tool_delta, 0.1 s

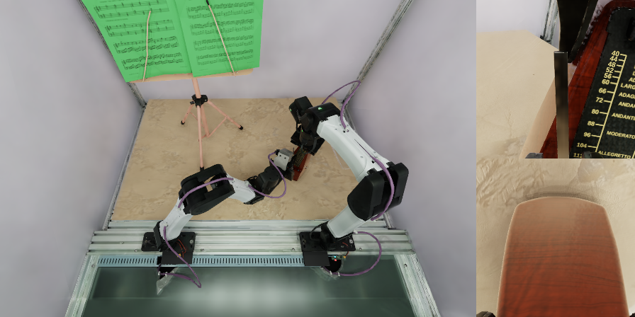R 256 663 434, 21 95 23, 76 -1 -64, 48. L 213 707 417, 66 3 75, 74 -24 -63, 14. Camera 845, -1 87 50, 100 1 0

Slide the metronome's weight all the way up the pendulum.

R500500500500500500491 L517519496503500520486
